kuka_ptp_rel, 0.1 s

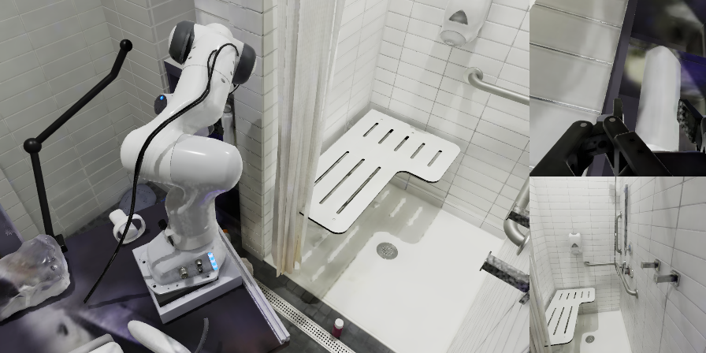R joints 46 65 24 -96 -114 134 120, 325 606 329, 64 21 -74, -49 85 -18, 51. Camera -172 -637 1370, 36 62 -70, 86 -50 0

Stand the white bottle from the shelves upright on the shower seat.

PTP_REL {A1 0.53, A2 1.06, A3 0.11, A4 1.81, A5 0.12, A6 -0.42, A7 0.46}
GRIP(50.8)
